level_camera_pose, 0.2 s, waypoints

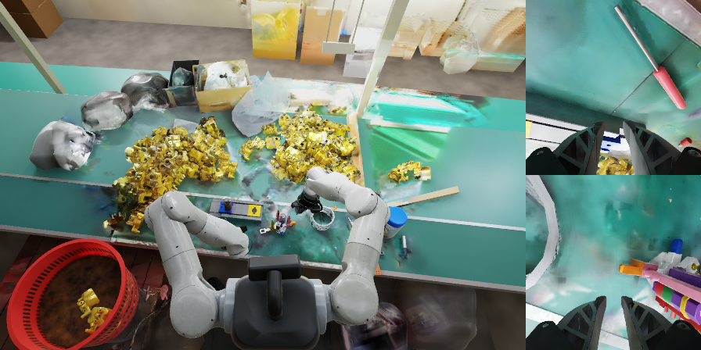R 164 1242 600, -24 96 -13, -87 -27 -42, 18. L -166 1233 502, -24 82 52, -92 -2 -40, 19. Camera 1310, -1 84 54, 100 1 0
R541811400476596487413473458018 L458808376476582552408498460019

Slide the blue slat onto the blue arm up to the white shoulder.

R541812400476596487414473457018 L442807377472580553410497456019
